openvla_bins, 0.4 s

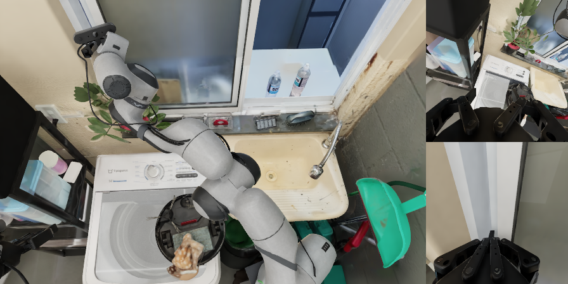R -399 -355 929, -43 -61 67, 90 -39 22, 0. L -487 256 765, 15 -16 98, 92 -34 -20, 88. Camera 1406, 0 -48 -88

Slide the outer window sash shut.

132 128 129 128 128 128 0 128 128 128 128 128 128 255
